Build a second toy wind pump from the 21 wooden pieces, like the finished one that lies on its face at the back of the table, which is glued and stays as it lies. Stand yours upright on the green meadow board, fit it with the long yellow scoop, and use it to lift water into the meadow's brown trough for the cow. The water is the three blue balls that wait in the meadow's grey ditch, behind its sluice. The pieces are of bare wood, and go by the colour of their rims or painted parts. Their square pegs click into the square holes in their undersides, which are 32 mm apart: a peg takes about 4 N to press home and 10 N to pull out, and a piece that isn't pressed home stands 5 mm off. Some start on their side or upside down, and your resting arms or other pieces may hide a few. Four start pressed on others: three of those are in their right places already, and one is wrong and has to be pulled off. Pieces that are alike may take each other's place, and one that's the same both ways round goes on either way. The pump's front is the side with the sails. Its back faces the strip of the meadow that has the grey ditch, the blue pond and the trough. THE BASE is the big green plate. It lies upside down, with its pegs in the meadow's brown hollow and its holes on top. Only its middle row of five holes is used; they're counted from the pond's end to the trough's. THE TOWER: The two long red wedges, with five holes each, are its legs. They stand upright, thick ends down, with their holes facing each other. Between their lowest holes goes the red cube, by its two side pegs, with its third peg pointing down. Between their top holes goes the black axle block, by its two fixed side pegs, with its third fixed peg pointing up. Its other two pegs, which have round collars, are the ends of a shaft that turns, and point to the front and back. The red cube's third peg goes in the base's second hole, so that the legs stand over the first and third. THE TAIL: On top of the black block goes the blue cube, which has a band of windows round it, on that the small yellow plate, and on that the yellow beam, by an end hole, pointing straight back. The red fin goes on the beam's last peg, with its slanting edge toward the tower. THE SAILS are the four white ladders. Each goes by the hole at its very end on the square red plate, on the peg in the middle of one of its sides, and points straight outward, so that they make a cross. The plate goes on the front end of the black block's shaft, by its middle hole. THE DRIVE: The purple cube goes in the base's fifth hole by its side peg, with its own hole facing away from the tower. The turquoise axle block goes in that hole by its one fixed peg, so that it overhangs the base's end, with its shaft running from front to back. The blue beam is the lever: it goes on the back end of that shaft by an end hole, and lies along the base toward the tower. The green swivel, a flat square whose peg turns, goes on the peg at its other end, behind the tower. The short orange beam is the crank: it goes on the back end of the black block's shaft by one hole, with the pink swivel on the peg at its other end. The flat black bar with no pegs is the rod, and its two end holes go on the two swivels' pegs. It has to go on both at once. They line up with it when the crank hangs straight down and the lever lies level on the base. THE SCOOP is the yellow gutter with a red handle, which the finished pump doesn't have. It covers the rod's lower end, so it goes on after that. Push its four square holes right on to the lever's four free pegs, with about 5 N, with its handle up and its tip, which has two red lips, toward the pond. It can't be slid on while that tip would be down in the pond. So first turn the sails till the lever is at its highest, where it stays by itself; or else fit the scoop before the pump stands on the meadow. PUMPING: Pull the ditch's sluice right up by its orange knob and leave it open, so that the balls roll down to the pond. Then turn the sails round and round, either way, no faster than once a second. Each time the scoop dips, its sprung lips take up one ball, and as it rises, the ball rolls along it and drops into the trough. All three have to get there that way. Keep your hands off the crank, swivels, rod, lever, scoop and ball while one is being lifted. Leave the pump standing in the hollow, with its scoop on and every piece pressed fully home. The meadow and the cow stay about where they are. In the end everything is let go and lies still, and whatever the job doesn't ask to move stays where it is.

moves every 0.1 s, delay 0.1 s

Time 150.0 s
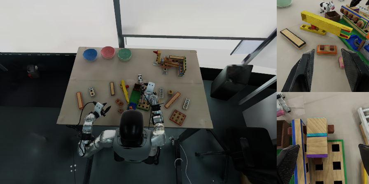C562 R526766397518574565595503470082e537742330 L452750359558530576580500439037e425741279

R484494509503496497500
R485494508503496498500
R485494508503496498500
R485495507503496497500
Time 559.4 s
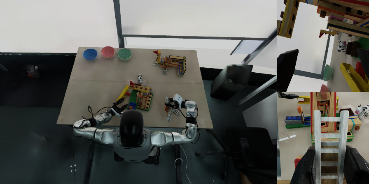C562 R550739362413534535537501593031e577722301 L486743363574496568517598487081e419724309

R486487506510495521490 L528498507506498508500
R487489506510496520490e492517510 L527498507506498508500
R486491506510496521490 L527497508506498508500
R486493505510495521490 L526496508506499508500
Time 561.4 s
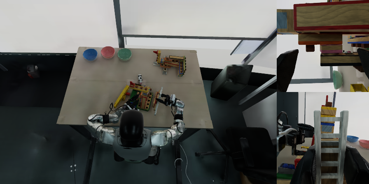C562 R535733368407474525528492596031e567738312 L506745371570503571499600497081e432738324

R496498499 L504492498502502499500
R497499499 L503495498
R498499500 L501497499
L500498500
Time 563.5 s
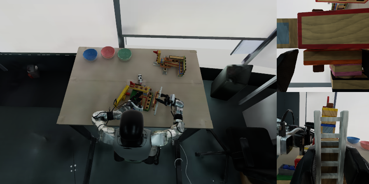C562 R534733368407473524527492596031e567738313 L513742377571500570500600500081e438738329

L501502501500501500460
L501502500499501500460
L500501500499500500460
L500501500499500500460
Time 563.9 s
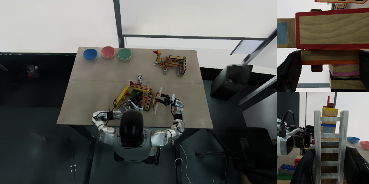C562 R534733368407473524527492596031e567738313 L513742377571500570500600500064e438738329

L501501500500500500460
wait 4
R498497500
R497495500
R496493500
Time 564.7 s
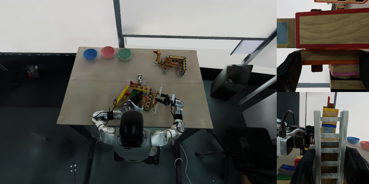C562 R533732368407473524527491596031e567738312 L513742377571500570500600500064e439738329

R497493501
R497495500
R497495500
R497494500
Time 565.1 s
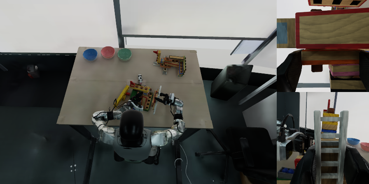C562 R532730369407473524527491596031e568737312 L513742377571500570500600500064e439738329

R497493501
R497493501
R497493501499501501490
R496492500
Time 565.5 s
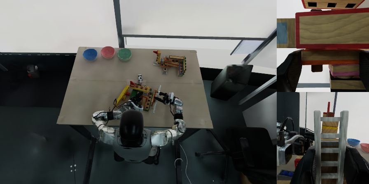C562 R531727369407473524527492596031e568736312 L513742377571500570500600501064e439738329

R496492500
R498494500
R498495501
R498493501
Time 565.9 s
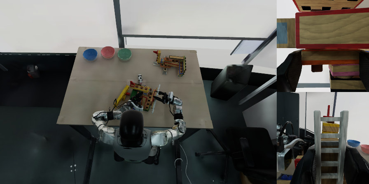C562 R529725369407473524527492596031e569736312 L513742377571500570500600501064e439738329

R497492501
R496491501
R497493501
R496494501
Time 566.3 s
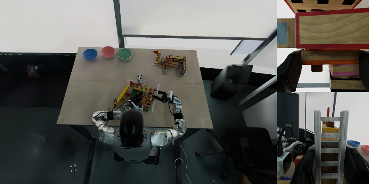C562 R528723369407473524527492596031e569735312 L513742377571500570500600501064e439738329

R495494501
R496495501
R497497501
R497499501
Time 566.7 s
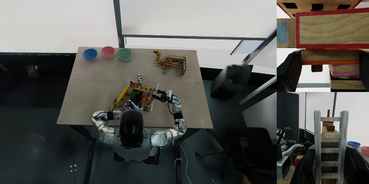C562 R526722370407472525528493596031e569735312 L513742377571500570500600501064e439738329

R498499501
hold
hold
hold
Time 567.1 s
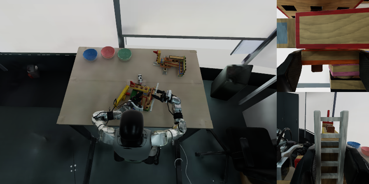C562 R526722370407472525528493596031e569735312 L513742377571500570500600501064e439738329

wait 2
R499500500
hold
R498500500
hold
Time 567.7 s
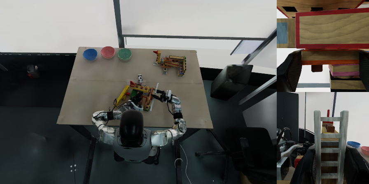C562 R525722370407473525528492596031e569734312 L513742377571500570500600501064e439738329

R498499500e502496500
R498499500e502496500
R498499500
R498499500
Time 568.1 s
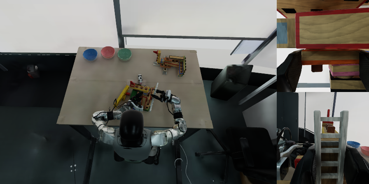C562 R525722370407473525528492596031e569734312 L513742377571500570500600501064e439738329

R498499500
R497499500
R497499500
R497499500
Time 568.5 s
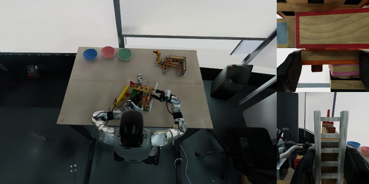C562 R524722370407473525528492596031e569734312 L513742377571500570500600501064e439738329

R498500500
R498500499
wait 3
R499500499 L501499499
R500500500500499501490 L502498499
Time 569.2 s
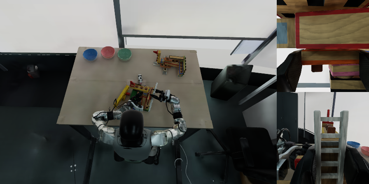C562 R524722371407473525528492596031e569734313 L513742377571500570500600501064e439738329

R499500500 L503498498500501499490
R498500501 L503498498
R496499501 L505497496501503499490
R495499500 L507498494500504499490
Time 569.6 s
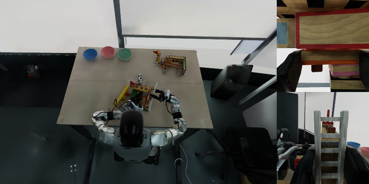C562 R523722371407472525528492596031e569734313 L513742377571500570500600500064e439738329

R494499499500499501490 L509498493500505499490
R494499499 L511497491500505499490
R495499499 L511497492500505499490
R500500500500500500490 L500500500500500500490
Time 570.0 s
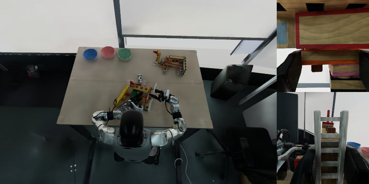C562 R522722371407472526529493596031e569734313 L513742377571500570500600501064e439738329

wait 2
L502500499
R501500501 L501499499
R502501501 L500498500
R502501501 L499498501500500499490
R503501501 L498498502500499499490
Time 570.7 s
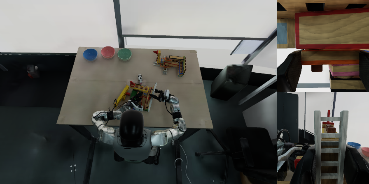C562 R522722371407472525528492596031e569734313 L513742377572500570499600501064e439738329

R502501502 L498497502
R502501502 L498498502
R502501502 L498498502
R502501501 L498498502
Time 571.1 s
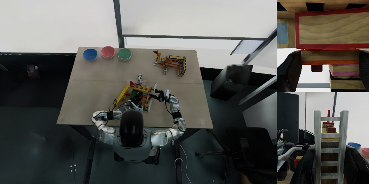C562 R522722371407472524528492596031e569735313 L513742377572500570499600501064e438738329

R502501501 L498498502
R502500501 L498497502
R502501501 L498497502
R502501501 L498498502
R502500501 L498498501
L498498501
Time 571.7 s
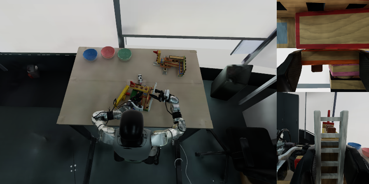C562 R523722371407472524527492596031e569734313 L513742377572500570500600500064e438738329

L499498501
L499498501
L499498501
L499499501
L499499501
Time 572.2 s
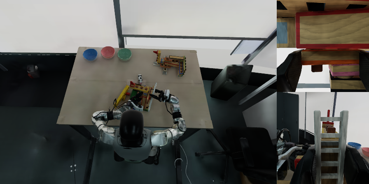C562 R523722371407472524527493596031e569734313 L513742377572500570500600500064e438738329

hold
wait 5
R500500500500501500523 L499499501500499500518
R500500500500501500523 L499499501500499500518
R500500499500500500518 L500500500500500500515
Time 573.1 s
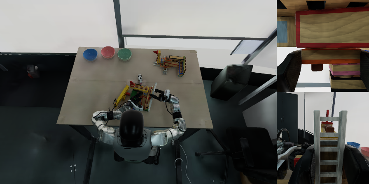C562 R524722372408472527530493595049e569734313 L512741378570498571501600501079e438738329

R496501497 L503503498
R497501498 L502503498
R497501498 L502503499
R498501499 L502502499
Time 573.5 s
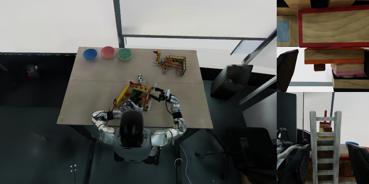C562 R523722372408472527530493595051e569734313 L513742377571499571501600501081e438738328

R502498498 L495501489
R506497498 L488500479500502500500
R511494497 L480491475500504506500
R513491497 L478480476502507511500
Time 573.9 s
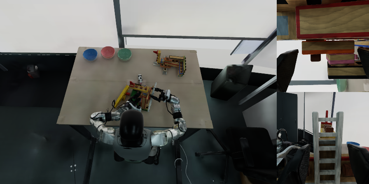C562 R525721371407472526529493595051e570734312 L507743374570503571497600500081e433735326

R510493498 L488481482501507509500
R512491498500502500500 L492482486500508510500
R516489497500503499500 L491482491500508514500
R515488497500506498500 L484484494501508519500
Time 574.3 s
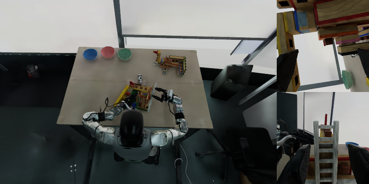C562 R529718370408473528531493595051e572731310 L500735370574513566480598504081e425725322

R510488497501508498500 L487490492499510519500
R506493498501509498500 L486498493499510519500
R504497498502510497500 L484501495499509520500
R504506497503510497500 L482504496499509520460
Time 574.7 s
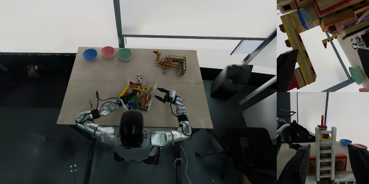C562 R532717368410476536539492592051e574729305 L495732368576530558457590510081e421714317

R503513495503510496500 L481505496499508520460
R503519493504510496500 L480507497499508520474
R503521491504510496500 L479507497500508520493
R504521489505510496500 L478508498500507521500
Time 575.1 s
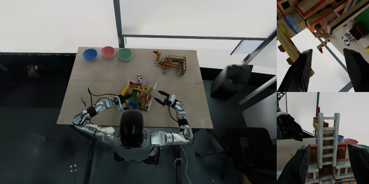C562 R533724366414479547550490586051e575730298 L488734367572547551438576517042e420709315

R503521488505509496500 L477509499500507521500
R503521487505508495460 L477509499500507521500
R502522487505508496460 L476510499500507521500
R502523488504507496461 L477512498500507521500
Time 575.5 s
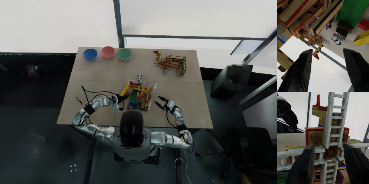C562 R534732361419480555558485580020e575733292 L481736367562564546422557525042e421706315

R501524488504506497480 L477513498500507521500
R501527489503505496500 L476515499501507521500
R501530489502505496500 L476516499500507521500
R501531489501504496500 L476521498500507521500
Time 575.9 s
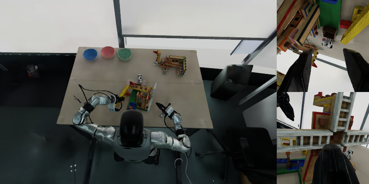C562 R534740358423480560563480575000e572738287 L473741366548576544413534535042e422706316

R501531489500504497500 L476524498500507521500
R498530491500503497500 L476531499500507521500
R496528492500503497500e486517493 L480535499500506519500
R496523494500502497500e488514494 L484530499500505514500
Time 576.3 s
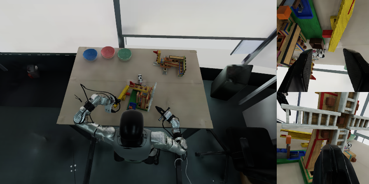C562 R533749355425480563566478571000e569743285 L465750366531585542410512542042e422706318

R496514497500501497500 L491525501500503509500
R496507500 L495521502500502505500
R494503501 L498520502500501503500
R495503501 L498516502
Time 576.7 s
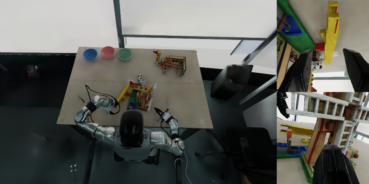C562 R532752355426481564567476570000e566746285 L463758367525588541411504546042e423709319

R495504500 L499513502500500502500
R495504500 L499511502
R495504500 L499511501
R495504500 L498511501499500501500
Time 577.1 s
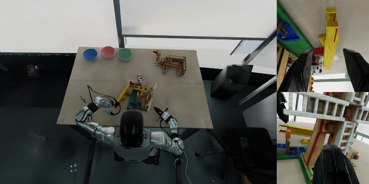C562 R531752356426481564567476570000e566746285 L463762367523588542411502546042e423710320

R495503499 L498510501
R496503499 L499509501500501501500
R497503498 L498506501
R497504498 L499504501
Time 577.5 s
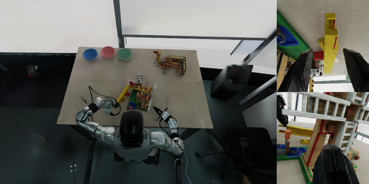C562 R531752357426481564567476570000e566746286 L462765368523588542412500547042e423711320

R498504498 L500502500
R498504498 L499502499
R499503498 L499502499
R499503499 L499502499
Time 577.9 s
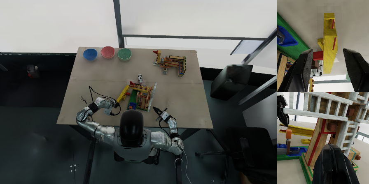C562 R530752356425482564566476571000e566746286 L463765368523588542412501547042e423712320

hold
hold
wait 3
R493499504
R486497508
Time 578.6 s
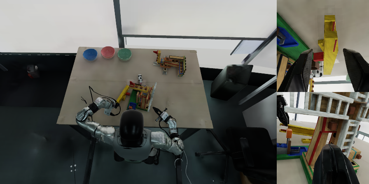C562 R530753357426482565567477571000e565747286 L463765367523588541412501547042e423712320

R481495511501500499500
R480495511
R484484497
R489472484
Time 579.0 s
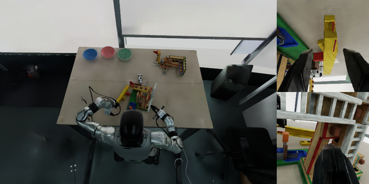C562 R524751360426483565567476570000e566746287 L462765367523588541412501547042e423712320

R493468483
R495469490
R498465497
R500459500
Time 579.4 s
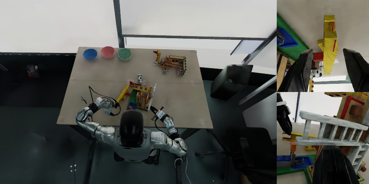C562 R522742355425485564566475571000e570740284 L462765367523588541412501547042e423712320

R501455507
R503456513
R505460522
R507465527
